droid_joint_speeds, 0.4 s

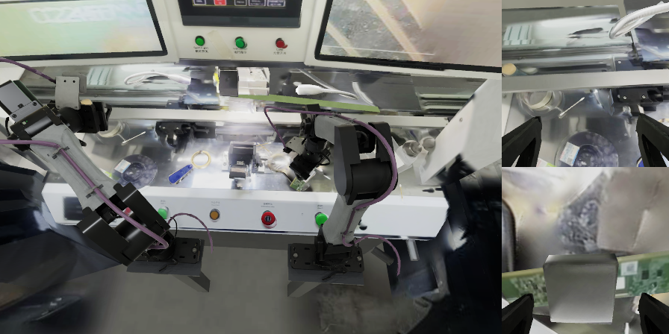R joints 9 100 57 -47 0 -40, 279 -187 30, -2 0 -100, 76 -65 -1, 73. L joints 50 68 70 -50 40 34, 278 390 304, 83 -2 -56, -2 -100 1, 67. Camera -178 -31 857, 48 3 -87, 5 -100 -1

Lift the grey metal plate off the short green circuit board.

[0.00, 0.02, -0.01, 0.04, 0.00, 0.00, 0.20, -0.24, -0.13, -0.04, -0.31, -0.05, -0.12, 0.26]
